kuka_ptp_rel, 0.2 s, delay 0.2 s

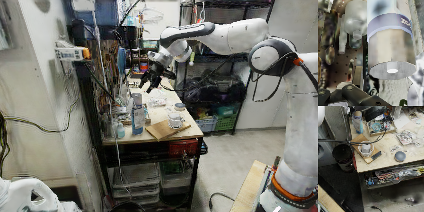R joints -8 20 7 -84 42 108 -92, 701 131 264, 13 65 -75, -98 21 1, 88. Camera 87 641 560, 62 -65 -44, -72 -70 1

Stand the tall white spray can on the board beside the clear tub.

PTP_REL {A1 0.45, A2 0.46, A3 0.24, A4 -0.36, A5 0.07, A6 1.08, A7 -0.06}
GRIP(88.1)
